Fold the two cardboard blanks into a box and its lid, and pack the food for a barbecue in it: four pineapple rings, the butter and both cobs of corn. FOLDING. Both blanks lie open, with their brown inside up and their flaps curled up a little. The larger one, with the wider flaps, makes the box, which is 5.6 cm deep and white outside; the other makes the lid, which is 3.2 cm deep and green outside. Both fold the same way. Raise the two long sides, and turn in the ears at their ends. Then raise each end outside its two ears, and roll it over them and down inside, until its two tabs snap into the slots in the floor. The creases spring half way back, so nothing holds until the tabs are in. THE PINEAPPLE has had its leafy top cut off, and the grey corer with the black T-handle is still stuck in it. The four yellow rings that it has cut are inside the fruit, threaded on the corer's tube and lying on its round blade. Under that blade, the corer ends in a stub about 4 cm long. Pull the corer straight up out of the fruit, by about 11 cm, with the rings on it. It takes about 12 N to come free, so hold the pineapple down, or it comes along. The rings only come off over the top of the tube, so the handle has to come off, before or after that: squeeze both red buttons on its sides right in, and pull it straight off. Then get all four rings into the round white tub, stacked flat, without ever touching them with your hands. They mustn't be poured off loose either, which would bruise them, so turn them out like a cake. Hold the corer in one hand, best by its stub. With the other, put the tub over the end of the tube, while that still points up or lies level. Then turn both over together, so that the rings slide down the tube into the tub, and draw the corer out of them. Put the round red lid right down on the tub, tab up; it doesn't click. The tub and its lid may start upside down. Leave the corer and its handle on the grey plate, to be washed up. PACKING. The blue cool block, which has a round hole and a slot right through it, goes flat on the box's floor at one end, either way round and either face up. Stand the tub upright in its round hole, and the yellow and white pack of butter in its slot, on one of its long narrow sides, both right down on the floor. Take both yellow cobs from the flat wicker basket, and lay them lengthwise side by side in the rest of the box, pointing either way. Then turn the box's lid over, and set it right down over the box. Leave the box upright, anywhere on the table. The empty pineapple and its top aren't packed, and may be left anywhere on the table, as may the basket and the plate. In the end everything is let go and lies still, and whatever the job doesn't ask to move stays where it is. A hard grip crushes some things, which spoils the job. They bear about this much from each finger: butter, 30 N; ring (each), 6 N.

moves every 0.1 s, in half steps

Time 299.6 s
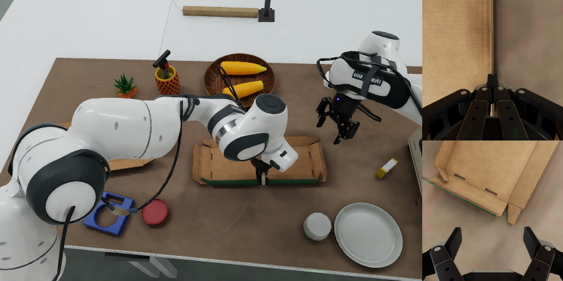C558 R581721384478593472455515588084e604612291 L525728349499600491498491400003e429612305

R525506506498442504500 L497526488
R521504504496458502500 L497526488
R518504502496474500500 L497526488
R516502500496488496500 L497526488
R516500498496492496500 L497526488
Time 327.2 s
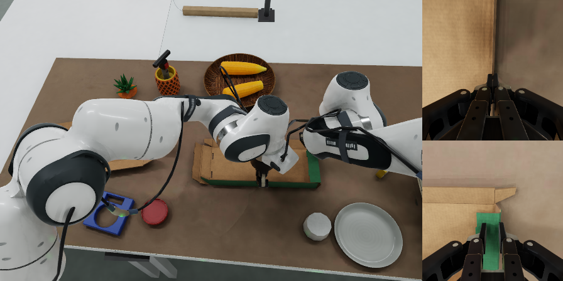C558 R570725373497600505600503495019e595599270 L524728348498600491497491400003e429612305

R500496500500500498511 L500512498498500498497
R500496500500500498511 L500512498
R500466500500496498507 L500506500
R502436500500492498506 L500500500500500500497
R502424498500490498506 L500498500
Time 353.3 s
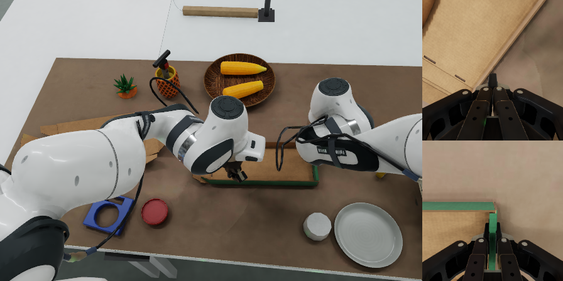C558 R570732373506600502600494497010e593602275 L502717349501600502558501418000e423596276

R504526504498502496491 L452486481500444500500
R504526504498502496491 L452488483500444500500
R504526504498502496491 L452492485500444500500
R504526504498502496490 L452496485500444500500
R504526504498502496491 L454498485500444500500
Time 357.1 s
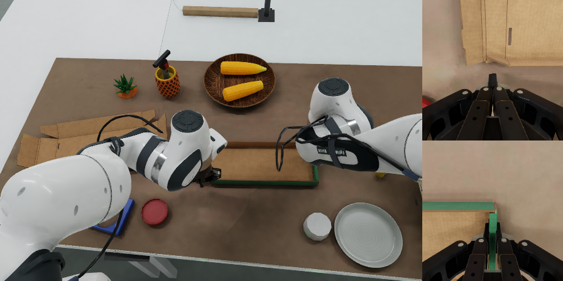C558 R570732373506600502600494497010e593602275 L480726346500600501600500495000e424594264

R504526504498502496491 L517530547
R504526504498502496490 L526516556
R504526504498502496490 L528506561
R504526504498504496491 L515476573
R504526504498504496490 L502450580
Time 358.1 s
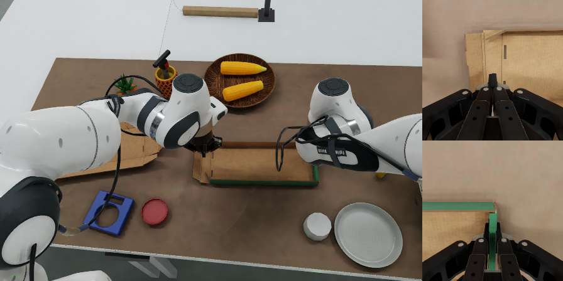C558 R570732373506600502600494497010e593602275 L481721372502600502600498494000e416599287

R504526504496502496490 L507518590494498505500
R504526504496502496491 L507518594494496505500
R504526504496502496490 L508518598494496505500
R504526504496502496490 L505516592497496506500
R504526504496502496491 L503542566497496506500
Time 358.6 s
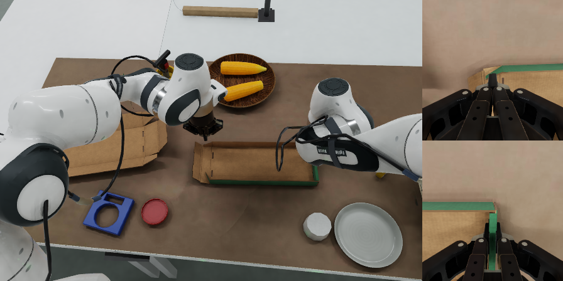C558 R570732373506600502600494497010e593602275 L483721387503600500600497493000e414605301

R504526504496502496490 L500568538497496506500
R504526504496502496490 L500566500497496508500
R504526504496502496490 L504552476499496508500
R504526504496502496490 L506532461503496508500
R504526504496502496490 L503520449505496508500
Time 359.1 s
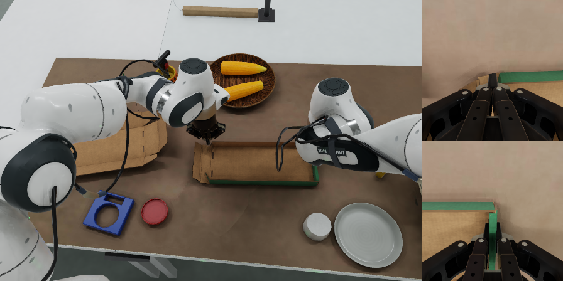C558 R570732373506600502600494497010e593602275 L484728386503600497600497494000e413608305

R504526504 L480480440504496504500
R504526504 L461442430504496500500
R504526504 L436442428502496484500
R504526504 L407454437503498472500
R504526504 L384480445504498463500
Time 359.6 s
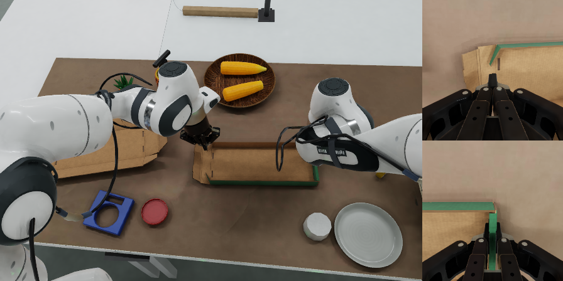C558 R571732373507600502600494497010e593602275 L481720376518598495598482495000e412600291

R504526504 L376500448504496461500
R504526504 L401538460507496467500
R504526504 L431566473507498473500
R504526504 L474574481504500479500
R504526504 L505570487500500480500
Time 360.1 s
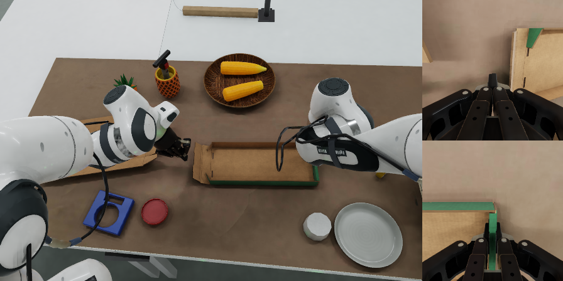C558 R571732373507600502600494497010e593602275 L466727370539592498592461496000e412596281

R504526504 L534548495498500480500e473518555
R504526504 L552528499498500482500e483516548
R504526504 L560512500498500484500
R504526504 L564498502499502488500
R504526504 L559488504499500490500
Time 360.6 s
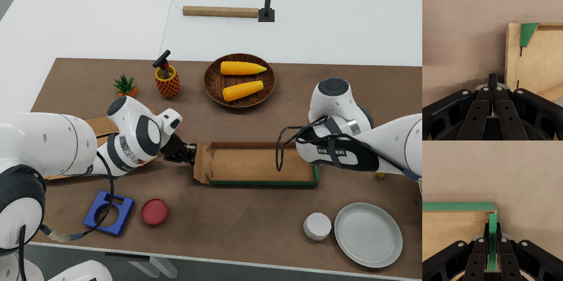C558 R571732373507600502600494497010e593602275 L473731368547588497588453496000e409598287

R504526504 L557484506499500492500
R504526504 L551480505499500492500
R504526504 L547476503499500494500
R504526504 L538472502497500492500
R504526504 L534466501497500490500
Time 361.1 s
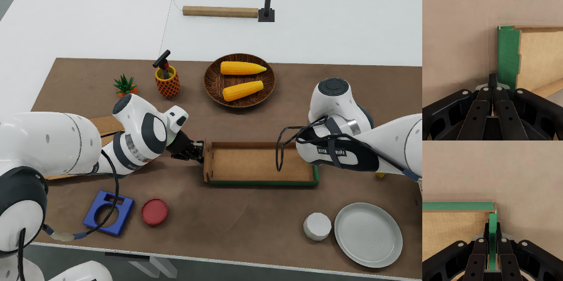C558 R571732373507600502600494497010e593602275 L480727369551586498586449496000e410598287

R504526504 L536468498497500488514
R504526504 L538472496497500486511
R504526504 L538486494497502488531
R504526504 L536500494497502488519
R504524504 L530510495497502506514
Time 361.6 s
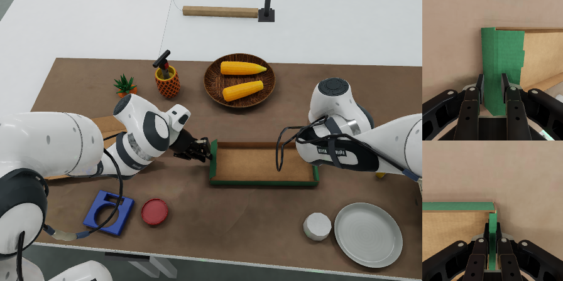C558 R571732373507600502600494497010e593602275 L484725369555583499583445496026e410598286

R504526504 L524518498496502521500
R504526504 L520520500497500534494
R504526504 L516522500498500542500
R504526504 L510522501499498546493
R504526504 L506522501501496548493
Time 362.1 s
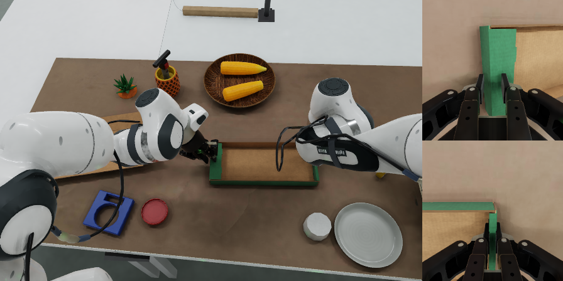C558 R571732373507600502600494497010e593602275 L487727369539592498592461494026e414599288

R504526504 L502522502501496548494
R504526504 L496526500499496548500
R504526504 L492528501497496549500
R504526504 L492534501497496549500
R504526504 L492532501496496537500
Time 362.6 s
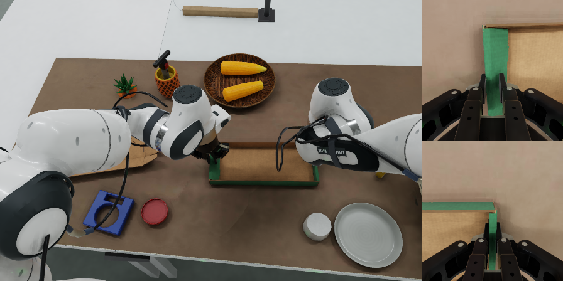C558 R571732373507600502600494497010e593602275 L488729368509600501599491493020e419600289

R504526504 L492530503496494524500
R504526504 L492528503495494515500
R504524504 L492526503495496511500
R504526504 L492524503497498508500
R504526504 L492522503497498508500
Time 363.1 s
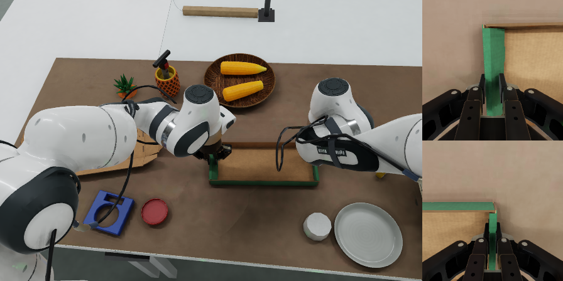C558 R571732373507600502600494497010e593602275 L488730368503600500600497494020e421601292

R504526504 L494518503499498506500
R504526504 L494510503
R504524504 L496504502
R504526504 L496496502
R504526504 L496494502
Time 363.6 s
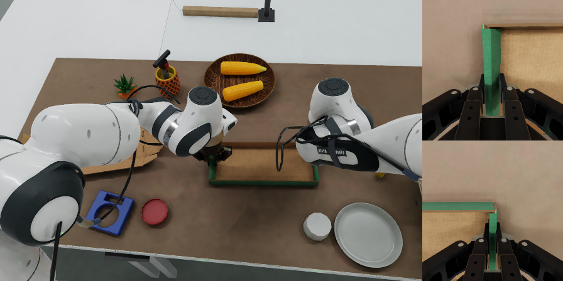C558 R571732373507600502600494497010e593602275 L488733368501600499600499495020e421603294

R504526504 L496494502
R504526504 L496494502
R504526504 L496494502
R504524504 L496494500
R504524504 L496494500
R504526504 L496494500
R504526504 L496494500
R504526504 L496496500
R504524504 L496498498
R504526504 L496500496
R504526504 L496500496
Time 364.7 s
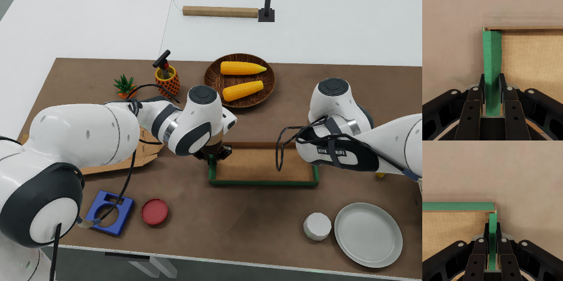C558 R570732373507600502600494497010e593602275 L487732369500600500600500495020e421602294

R504524504 L498502496
R504524504 L498502496
R504526504 L498502496
R504526504 L498502496
R504524504 L498502496
R504524504 L498502496
R504526504 L496502496498500500480
R506526503 L494502499498500500480
R506526503 L496502498498500500482
R506526503 L502502500500500498491
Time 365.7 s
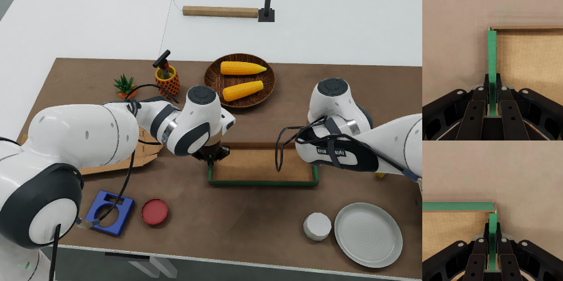C558 R570732373507600502600493497010e592602275 L486732369500600500600500495010e421602293

R508524503 L502502500500500498491
R509524505 L502502500500500498491
R509524505
R509524505
R509524505
R509524505
R509524505
R509524505
R508524503
R509524505
R509524505
R504512502498502498491 L502502500500500500514
R500500500500500500490
L502502500500500500516
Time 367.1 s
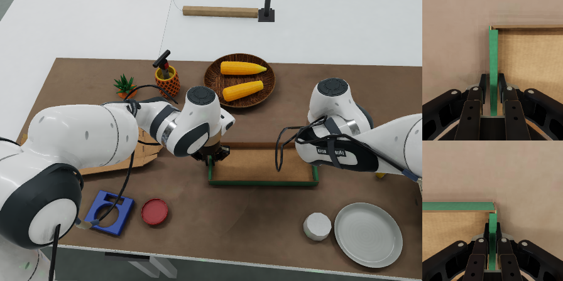C558 R570732373507600502600493497010e592602275 L486732369500600500600500496020e421602293

L504500502500502500505
L510496503
L513494505
L512464503
L510436503
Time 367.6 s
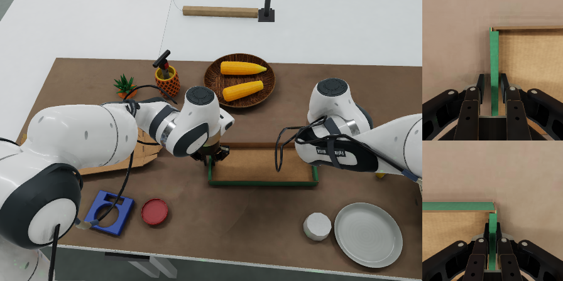C558 R570732373507600502600493498010e592602275 L486732369500600500600500495025e421602292

L506408501
L500416498
L475416492498506502492
L456422486496514502493
L442420484496520502493
